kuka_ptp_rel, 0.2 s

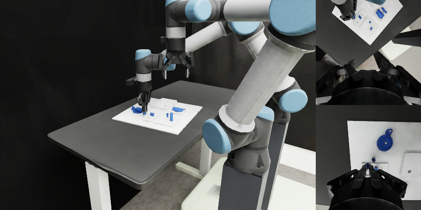R joints -154 -54 84 -119 -90 18, 560 176 64, -1 0 -100, 15 -99 0, 9. L joints -203 -116 117 -89 -90 19, 326 254 288, -4 1 -100, -67 -74 2, 85. Camera -154 1055 527, 54 -76 -37, -81 -58 0

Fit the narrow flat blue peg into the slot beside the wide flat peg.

R: PTP_REL {A1 0.08, A2 -0.15, A3 0.71, A4 -0.56, A5 0.00, A6 0.08}
R: GRIP(0.0)
